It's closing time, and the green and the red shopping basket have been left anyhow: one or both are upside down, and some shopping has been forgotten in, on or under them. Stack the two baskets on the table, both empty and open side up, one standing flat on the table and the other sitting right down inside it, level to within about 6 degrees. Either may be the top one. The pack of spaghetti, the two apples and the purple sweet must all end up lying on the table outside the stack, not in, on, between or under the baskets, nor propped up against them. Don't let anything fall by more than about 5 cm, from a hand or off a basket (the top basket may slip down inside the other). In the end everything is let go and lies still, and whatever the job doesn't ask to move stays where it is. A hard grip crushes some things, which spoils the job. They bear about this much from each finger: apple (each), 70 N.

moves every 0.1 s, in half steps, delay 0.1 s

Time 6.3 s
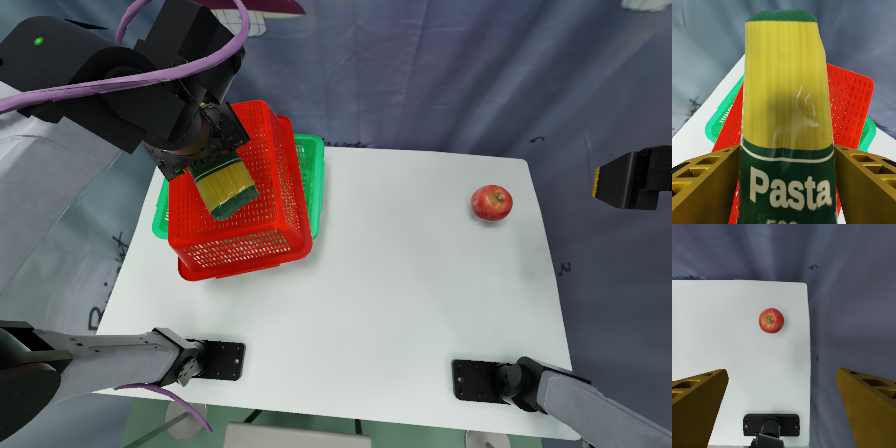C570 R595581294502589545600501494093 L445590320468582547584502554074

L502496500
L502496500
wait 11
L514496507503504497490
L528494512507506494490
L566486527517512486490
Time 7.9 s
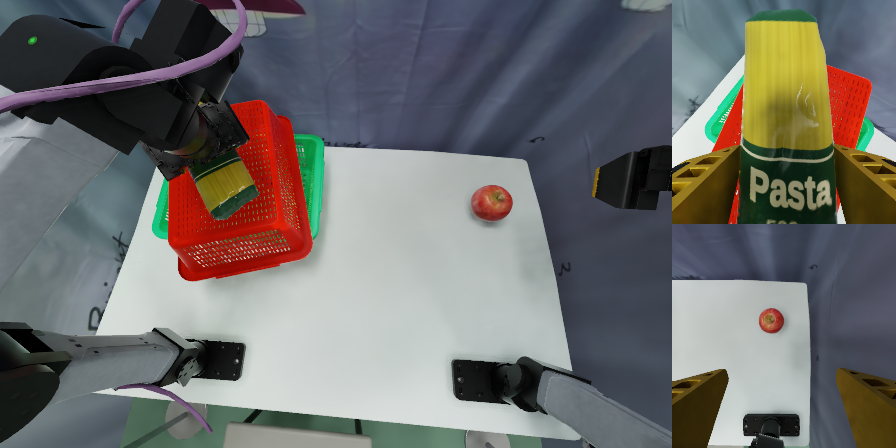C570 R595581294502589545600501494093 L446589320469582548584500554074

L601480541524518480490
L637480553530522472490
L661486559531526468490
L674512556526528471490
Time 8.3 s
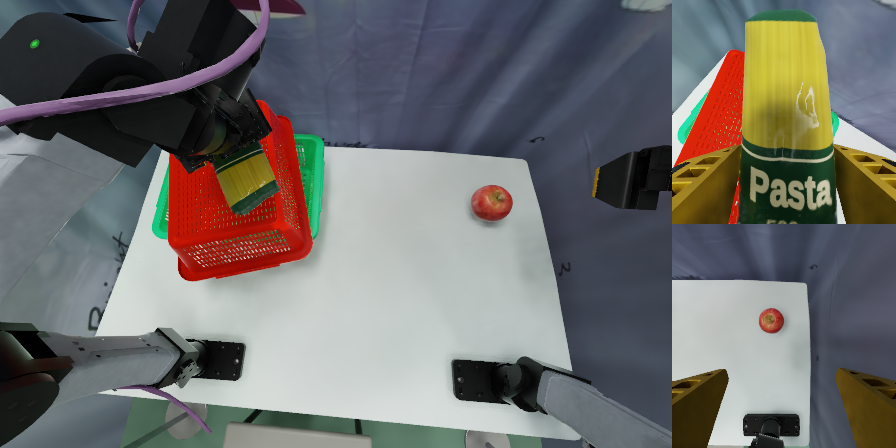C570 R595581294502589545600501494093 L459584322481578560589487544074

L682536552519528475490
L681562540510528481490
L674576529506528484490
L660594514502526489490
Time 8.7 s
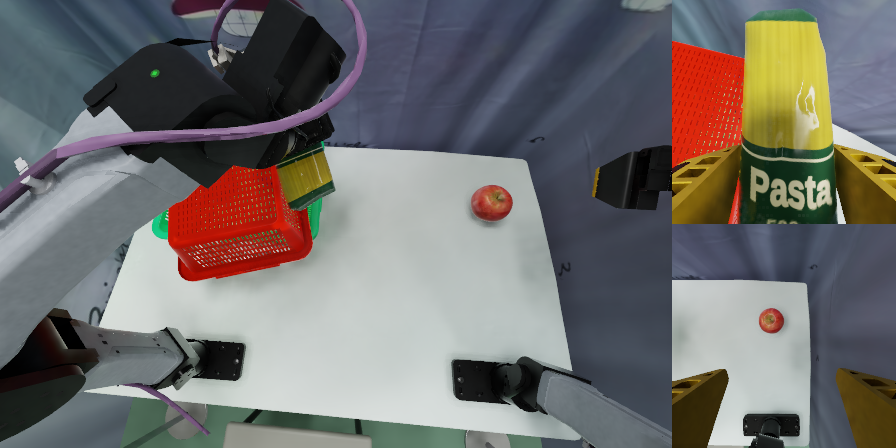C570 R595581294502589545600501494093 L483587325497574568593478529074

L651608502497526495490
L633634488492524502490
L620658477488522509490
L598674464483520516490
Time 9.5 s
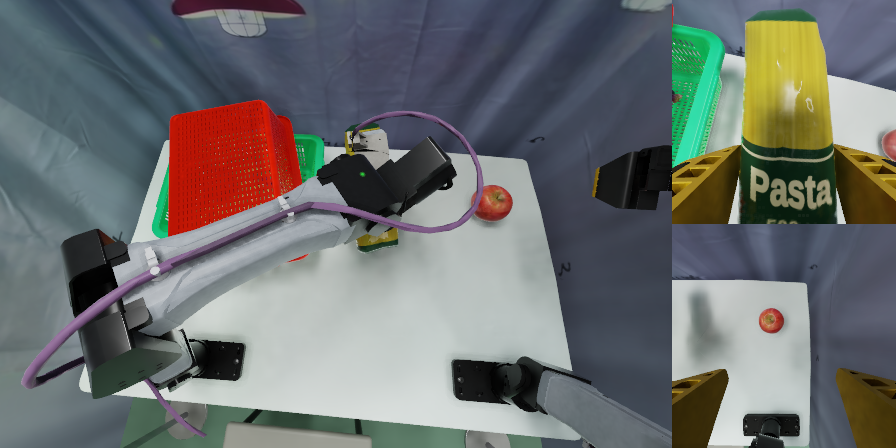C570 R595581294502589545600501494093 L515620315504579561599489507074

L506666476491504521490
L498644490496500516490
L494626499498498509490
L492602502499498506490
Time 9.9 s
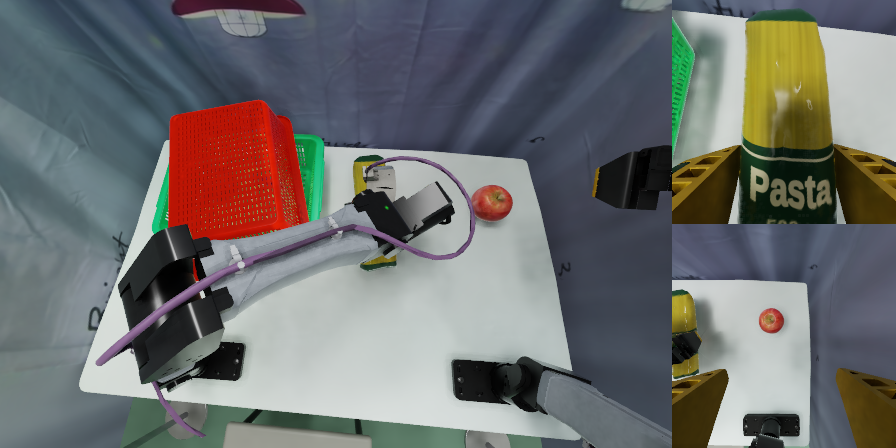C570 R595581294502589545600501494093 L518639310500582557600498504074

L492586500499498506490
L492572500499500506490
L489566498498500509490
L484564496497500511490
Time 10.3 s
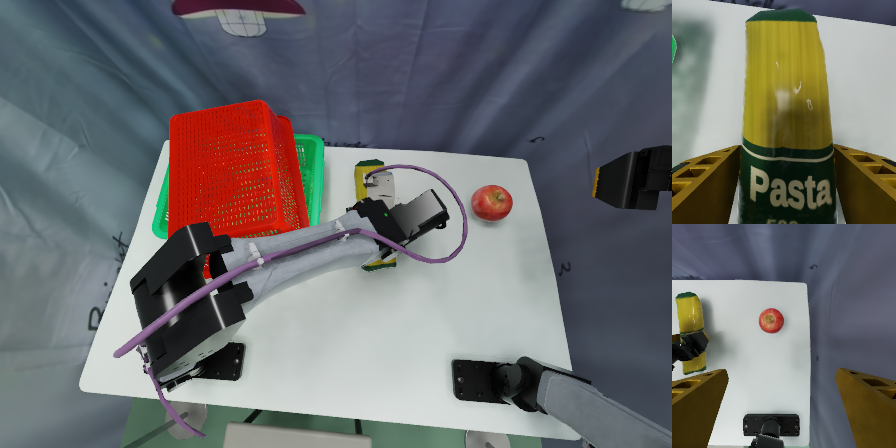C570 R595581294502589545600501494093 L519644311501581558600495504074

L482562494497500511490
L482562494497500511490
L480562495497500513490
L482556494495500514490
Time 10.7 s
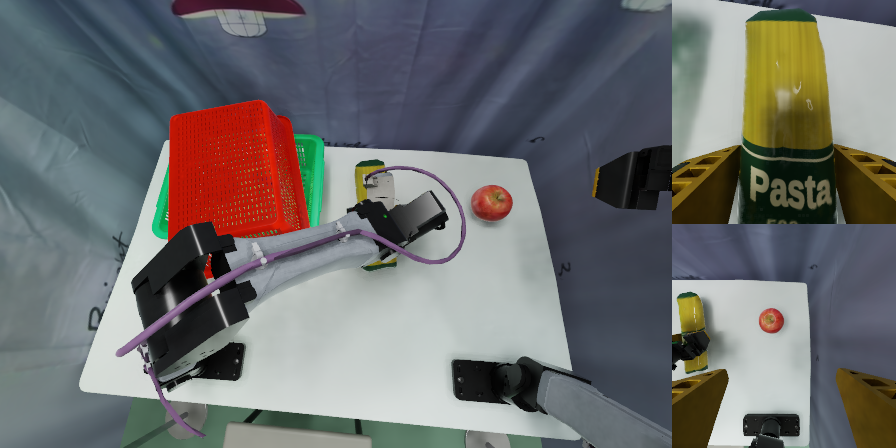C570 R595581294502589545600501494093 L519646311501581559600495504074

L486538495496500509514
L493514498499500502514
L497506497498500500519
L494512491493500504507
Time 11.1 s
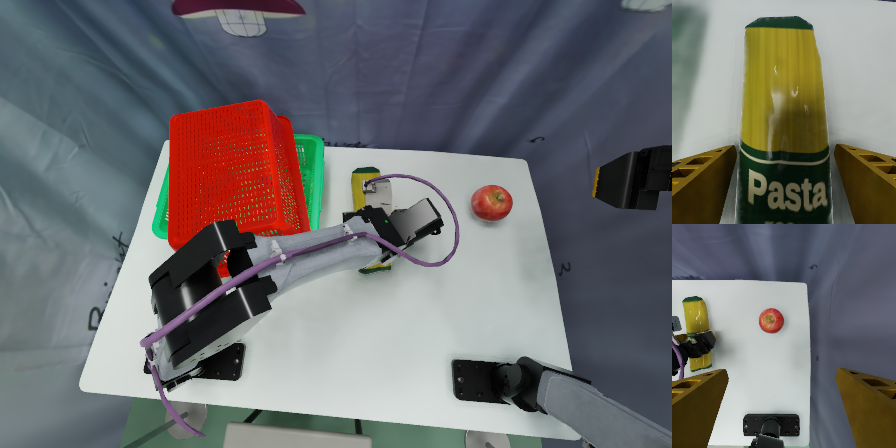C570 R595581294502589545600501494093 L518651312498580560600499505087

L491514488491502504500
L490516484489502505500
L490516484489502505500
L490516484489502505500
L490516484489502505500
L490516484489502505500
L490516484489502505500
L490514486491502504500
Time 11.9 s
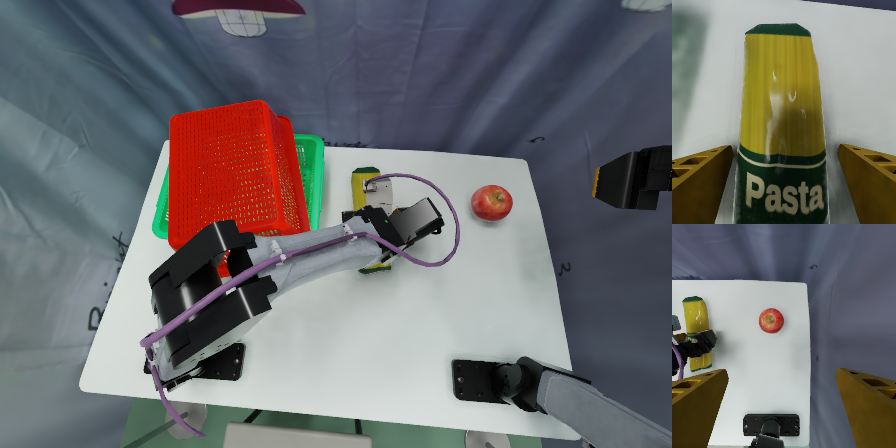C570 R595581294502589545600501494093 L518650312498580561600498505092

L493512487493502504500
L494510491495500503500
L495508495
L497506497
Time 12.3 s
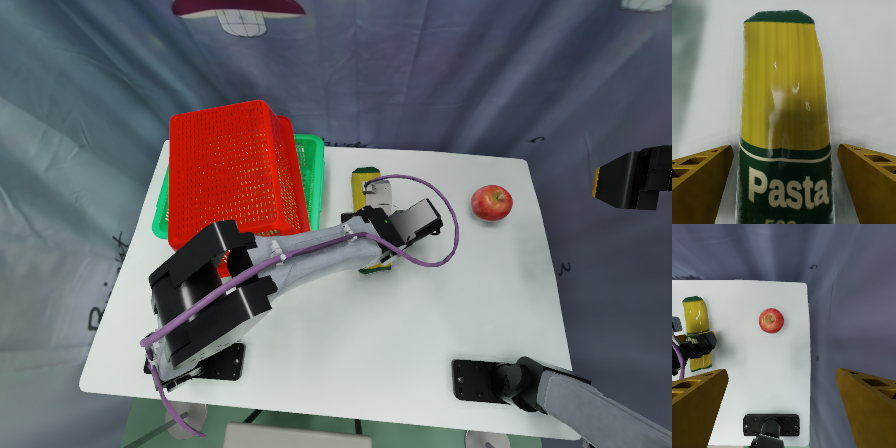C570 R595581294502589545600501494093 L517651311498581558600500504092

L498504500
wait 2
L501494496
L500488490
L500462482499506502500
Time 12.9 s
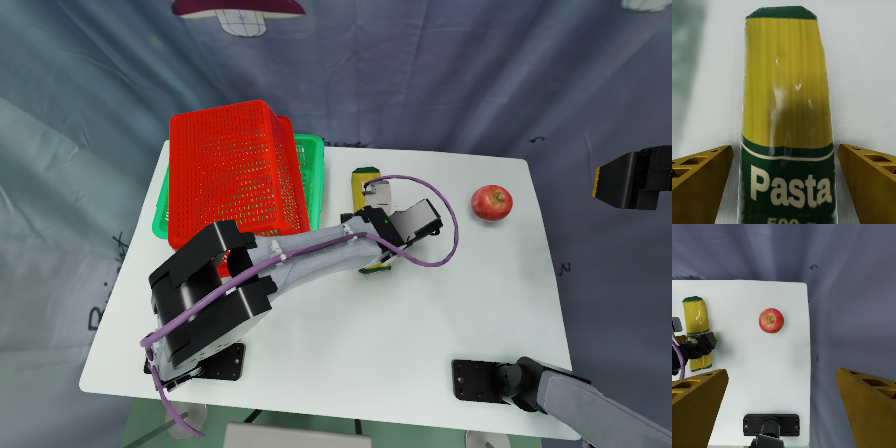C570 R595581294502589545600501494093 L517652311497582557600500505092

L502438475499514504500
R496502501500498498500 L497398480497534513500
R492504502500496498500 L496358491497554519500
R468520506493480489500 L480322511495578528500
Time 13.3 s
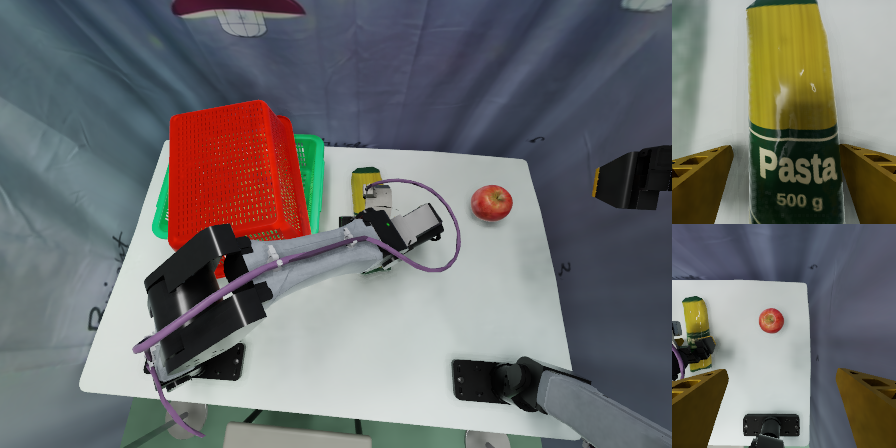C570 R595581294502589545600501494093 L515649307496584554600507497092

R443534510489462480500 L467304527494596534500
R404558513483436465495 L443304537494602532500
R388570513482420451495 L421312538492602533500
R377576512487410439493 L398330529490592525500
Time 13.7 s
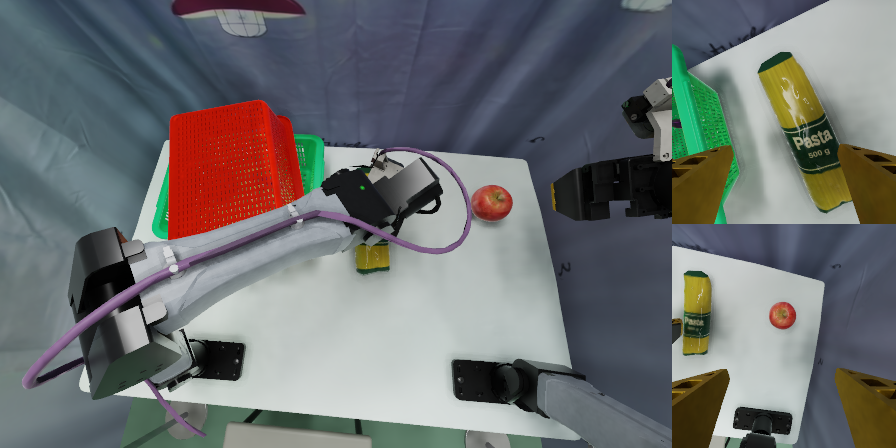C570 R583587295500592538598493518090 L509625310503587550589520459092

R380574513494408432500 L390340521487582515500
R382574513503408427494 L373356511486560503500
R380572515511408425500 L363366505488544495500
R378568514522410422495 L355380495488524486500
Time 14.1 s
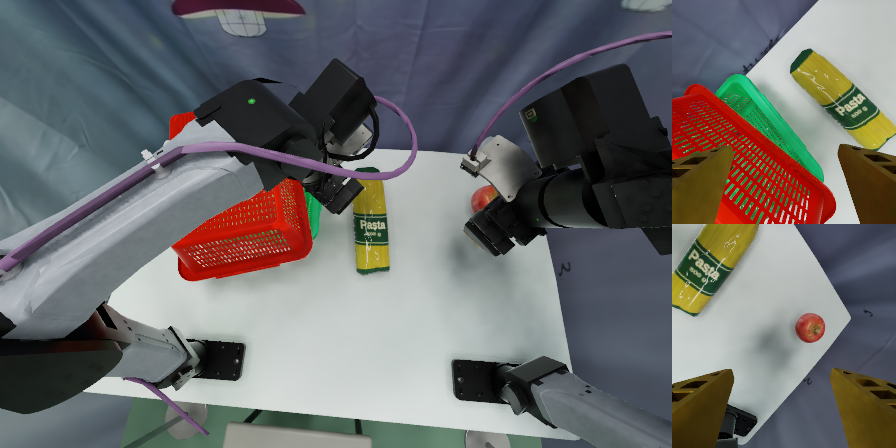C570 R559601295509593534568469566082 L489605317509591540571523433092

R373562513533412424500 L351390489489508480500
R368554508546418429495 L350400483492494475500
R363548503558422432500 L351408481494484475500
R358536492568430442494 L350414475500476475500
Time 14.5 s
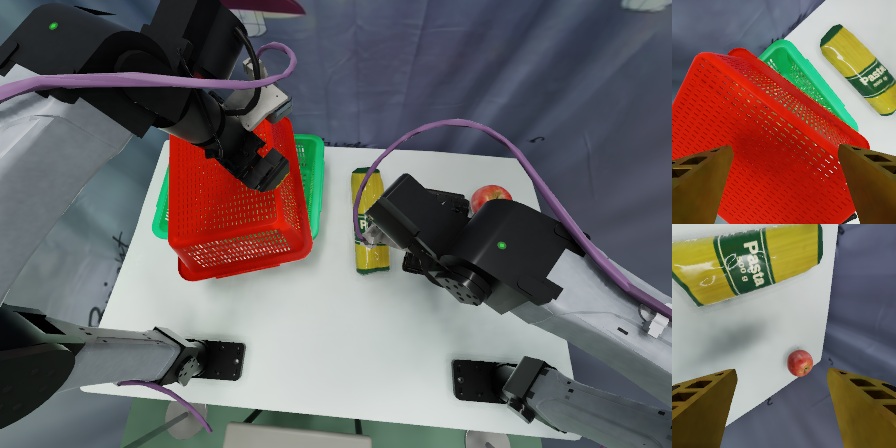C570 R535614292519583552511445583076 L462594319512594532576512436092

R354528484575436453500 L352416475504470476500
R353516472581446468495 L351420471511464479500
R353508462584452481500 L351420471516460480500
R353500454582464498500 L354422468521456485500
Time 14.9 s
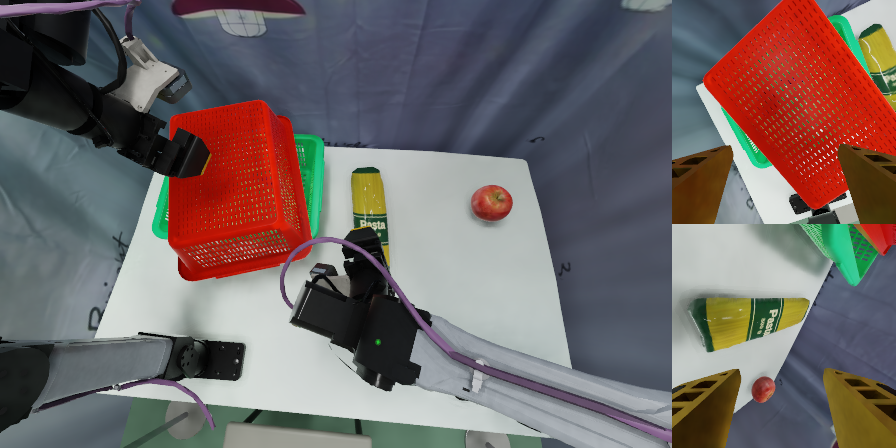C570 R510623285509559580466426558069 L433587317511594532591503458092

R354494449577472512500 L356422467526454487500
R361488454565482529500 L383426469527462491500
R370486458555488540500 L405430472527468493500
R381482469543494549500 L448440482526484496500
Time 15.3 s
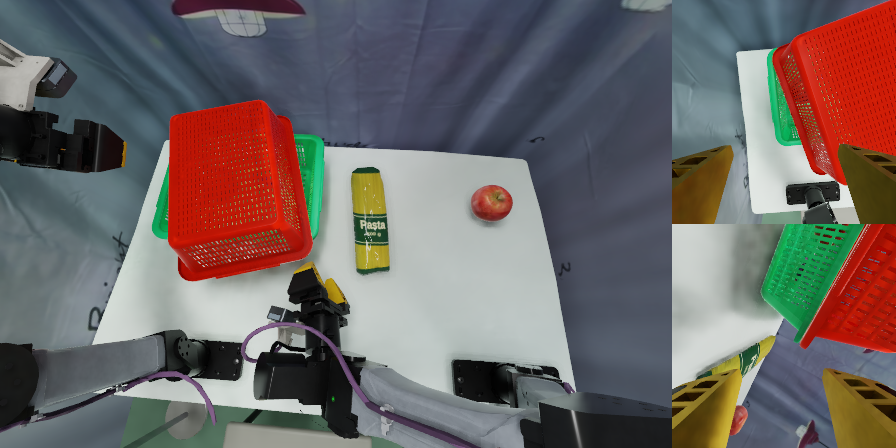C570 R486629275489531594459412524069 L406582312505592538599500489092

R389482476534498555500 L479448489524496498500
R402476485527498559500 L503452495521504501500
R409466489522498563500 L510454498521508503500
R435458493518500555500 L510454498519508503500
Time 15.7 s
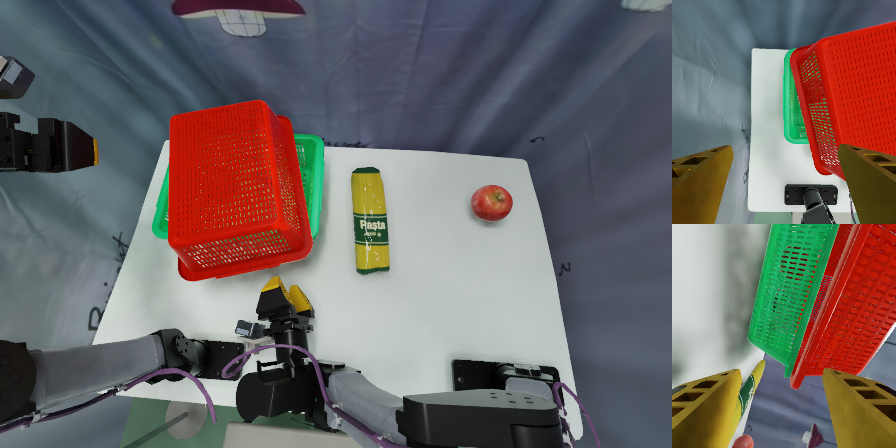C570 R471633272480515597472404509069 L401580310503592540600498497092

R453458495513500546500 L510454498519508503500
R476464494508502531500 L510456498519508503500
R488472493505502521500 L510456500519508503500
R494482493503502514500 L508460500517506504500
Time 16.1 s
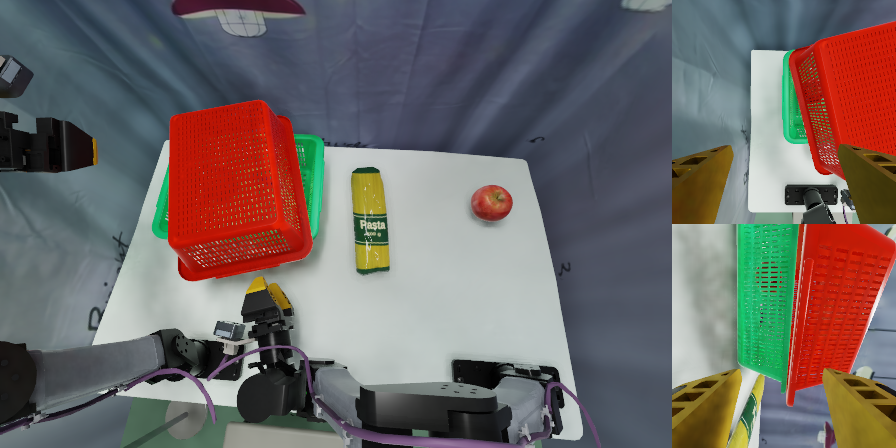C570 R463630272476503597493400501069 L401579310504591542600498495092

R494490493502502508500 L504472501513504503500
R494496493 L499488504506502501500
R494500493 L498500507
R494500493 L496504507
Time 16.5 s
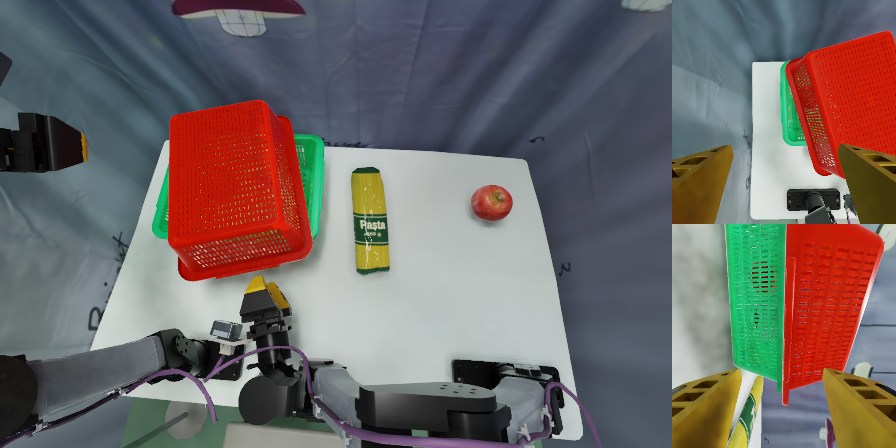C570 R462628272477501597497400501069 L403574309504588548600500493092

R497502495 L496504507
L496504507
L495504505
L495504505
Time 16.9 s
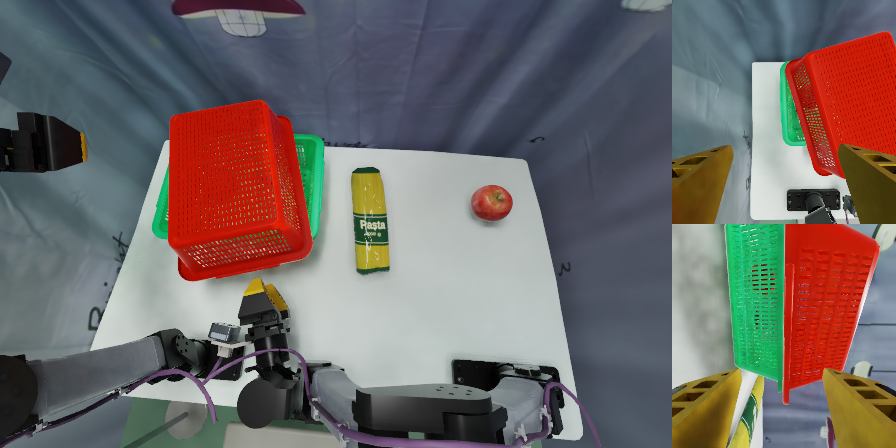C570 R462628271477501597498400500069 L403574309504588548600499492092

L495504505
L497504505
L497504505
L499504502
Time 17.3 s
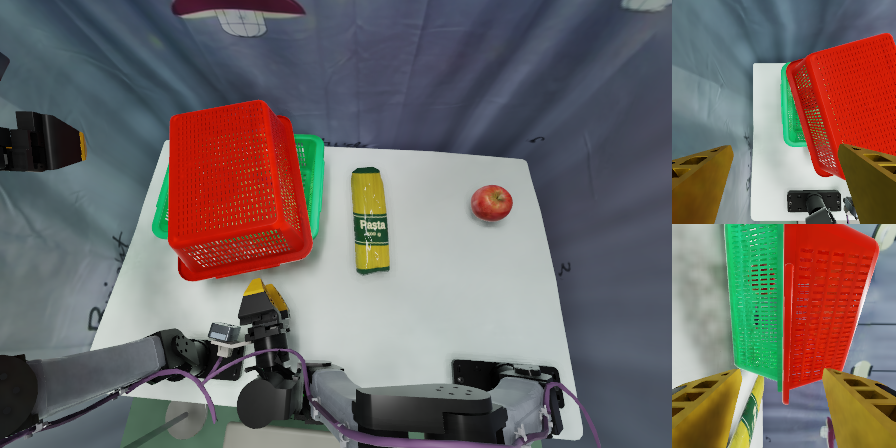C570 R462628271477501597498400500069 L402574310504587548600500493092

L499504502
hold
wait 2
R496500507500500500495
R492498516500500500495
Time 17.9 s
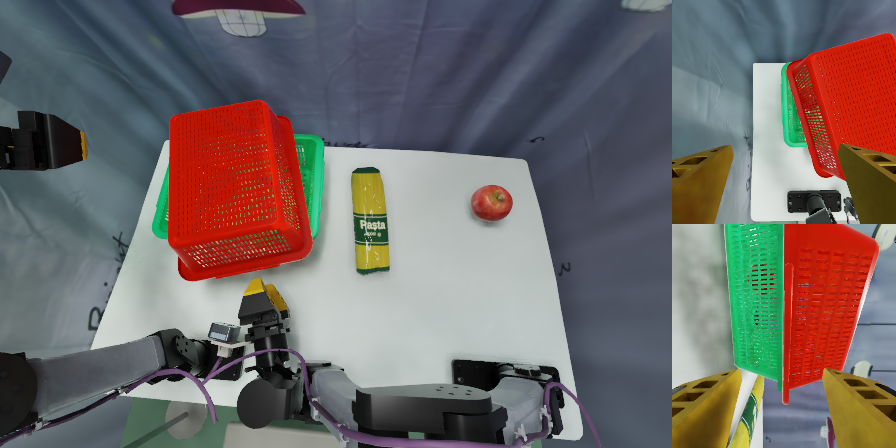C570 R462628271477501597498400500068 L402574310504588548600500493092

R483494533500500500490
R477492547500500498492
R474496554499498496487
R472504554498496492491
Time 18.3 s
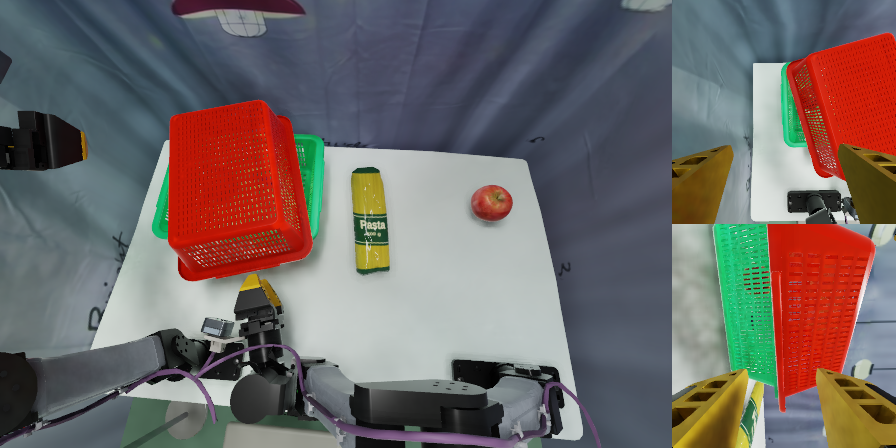C570 R460625274479500598501400500055 L402574310504588548600499493092

R477512539500494492485
R480516526498492492489
R485514516498492492482
R488510511498494492488
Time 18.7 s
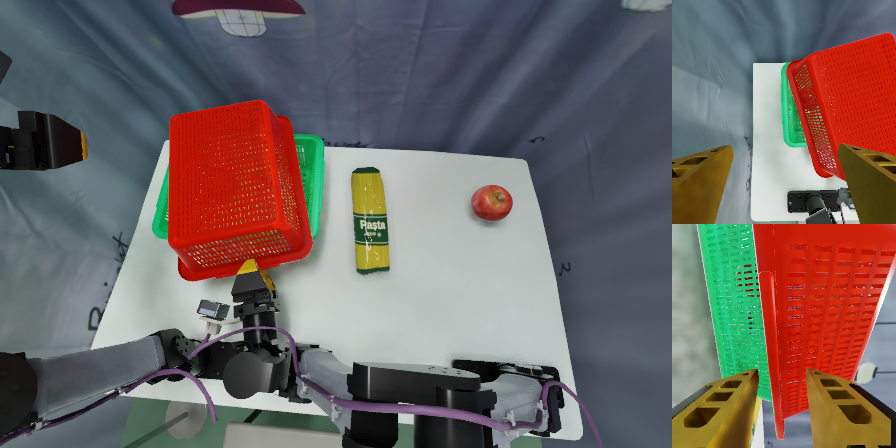C570 R457626280480500598501400500035 L402574310504588548600499493092

R489506507499494494494
R492506508499494496500
R494508508499494496500
R494508508499496496500
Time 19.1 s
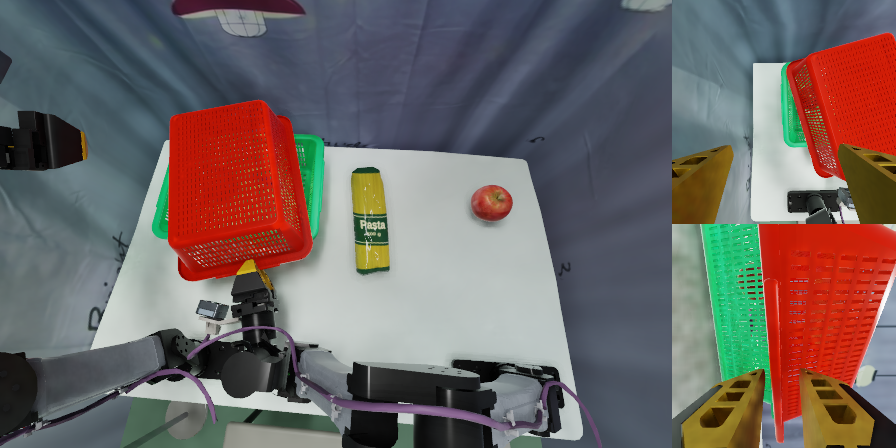C570 R457626280479500598500400500026 L402574310504588548600499493092

R496508507499496496490
R497506505500498498490
R498504500500498498494
hold
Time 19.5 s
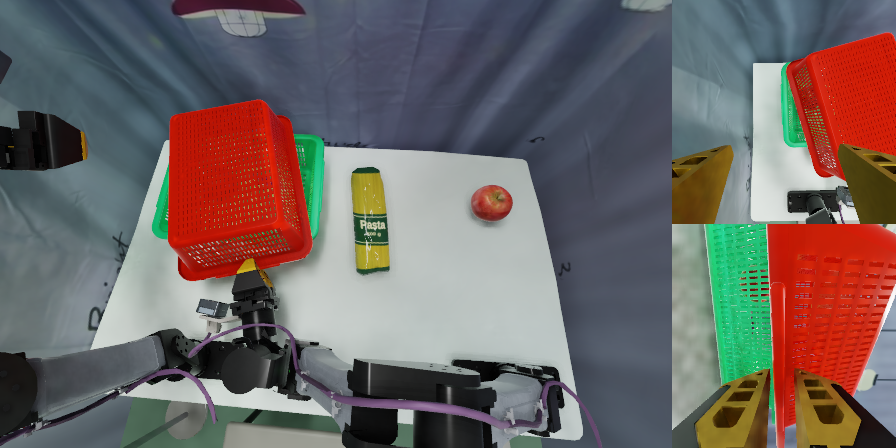C570 R456626281477501597498400501017 L402574310504588548600499493092

hold
hold
hold
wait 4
R502500501500500500484
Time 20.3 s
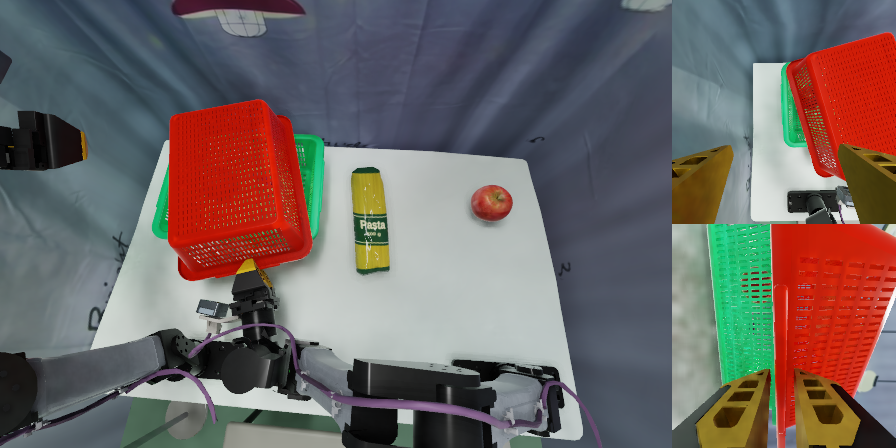C570 R456626281477501597498400501016 L402574310504588548600499493092

R502500501500500500484
R502500500500500500493
R502500500500502500493
R502500500500502500493
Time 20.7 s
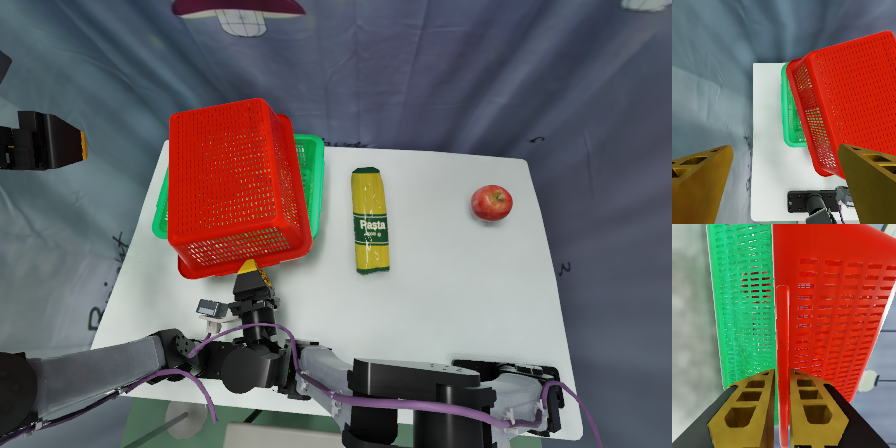C570 R456627281477501597498400501008 L402574310504588548600499493092

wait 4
R500478500501500504493
R500458500502500510493
R506422501502500516493
R511386502503500522493
R532356503502502524493
R551334506501506529493
R582328509498512542493
R606340511495516555493
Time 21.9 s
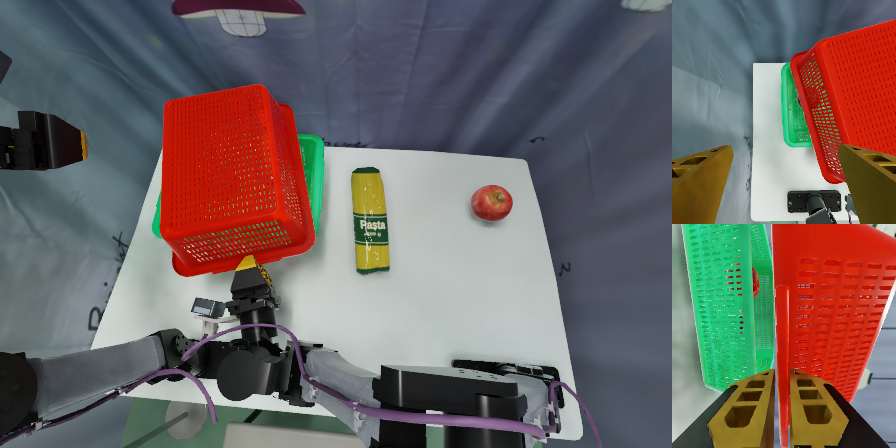C570 R459615281477501597500400501008 L402574310504588548600499493092

R628368512491520574493
R639390511487524592493
R631410507485522609493
R625422504486520621493
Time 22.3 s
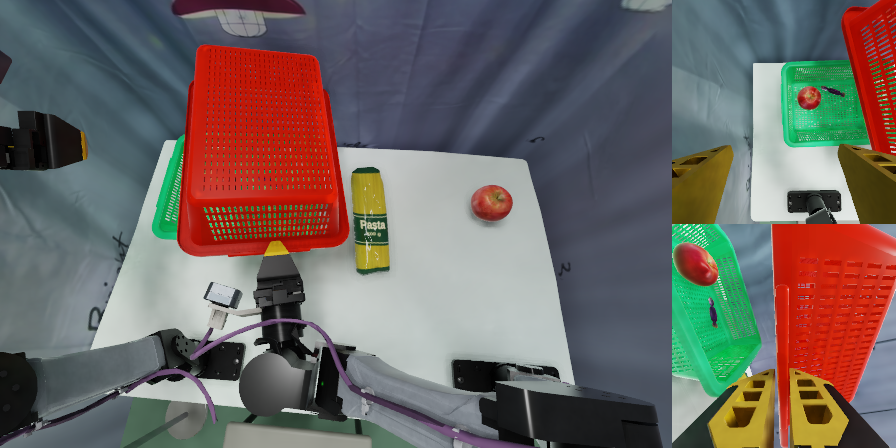C570 R476600283485500599528404505008 L402574310504588548600499493092

R614434501489516630493
R607444500492516634493
R603450499494514635493
R601452500495514637493
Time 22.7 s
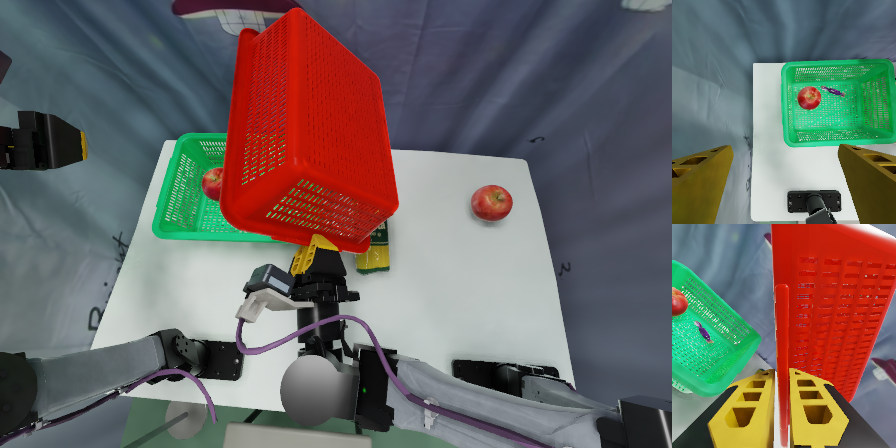C570 R492595283492501600574433506008 L402574310504588548600499493092

R603454499497514639493
R602454498499514638493
R604462495501512638493
R602468496502512635493
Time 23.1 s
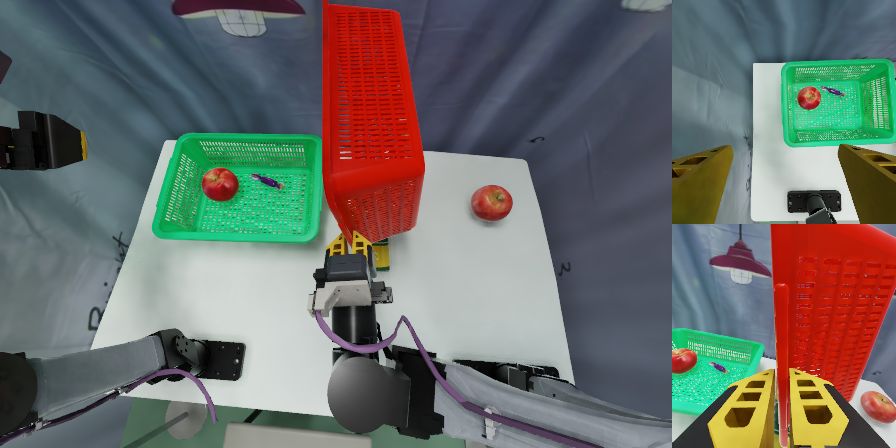C570 R505591283497500600599489503008 L402574310504588548600499493092

R598474495504510635493
R593476494505510637493
R588484491507508636493
R584486492507506636493
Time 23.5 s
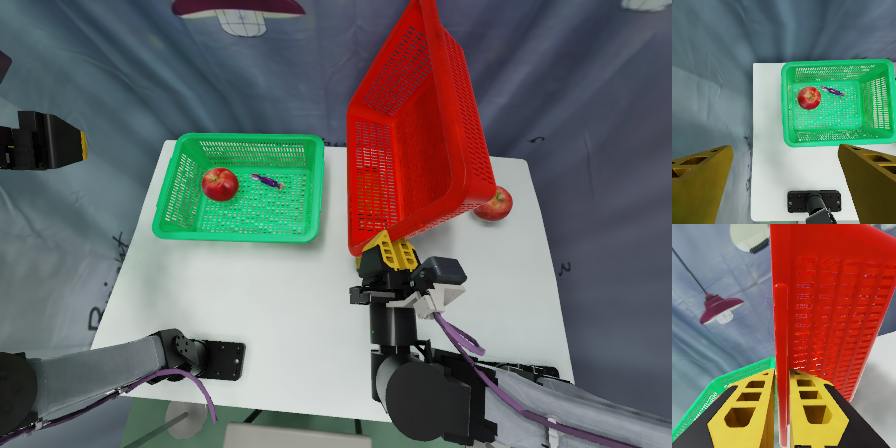C570 R518590283502500600587549499008 L402574310504588548600499493092

R580492491507506636493
R576494492507506636493
R566502490507504622493
R558510492505504606493
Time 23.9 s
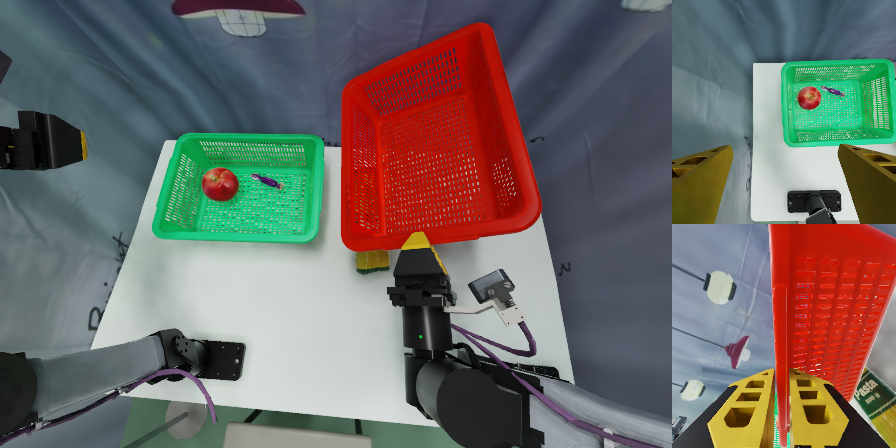C570 R528590282504499600540592499008 L402574310504588548600499493092

R544514493504504575493
R534510496503504555493
R526508496501504531493
R522504497500504516493
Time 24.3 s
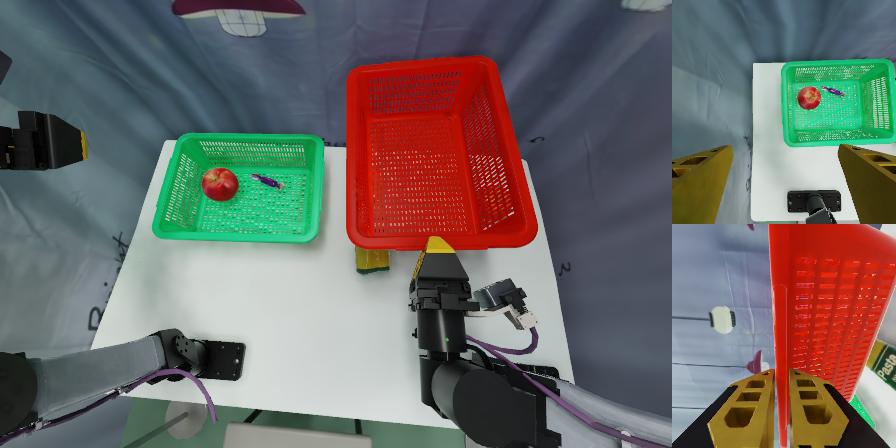C570 R533593281505500600507600500008 L402574310504588548600499493092

R520498497500504510493
R520494497502504508493
R518492498502504508493
R518490498502504508493
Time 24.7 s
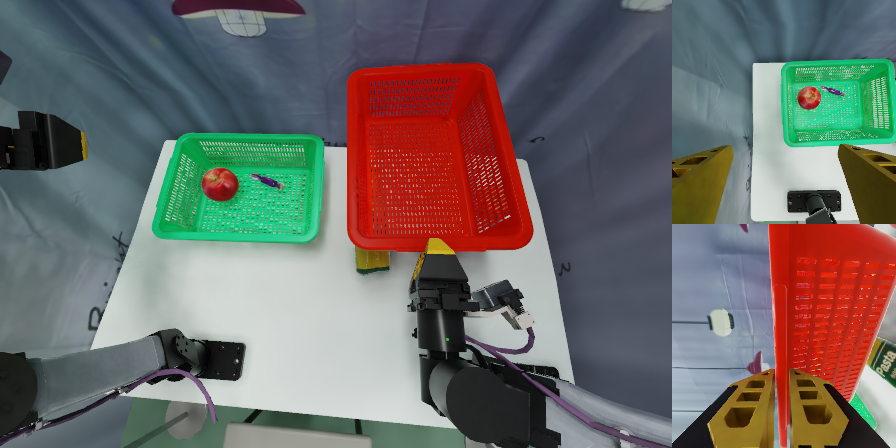C570 R533594281505500600504600499008 L402574310504588548600499493092

R518488498502504508493
R516490498502504508493
R512494499
R506498499
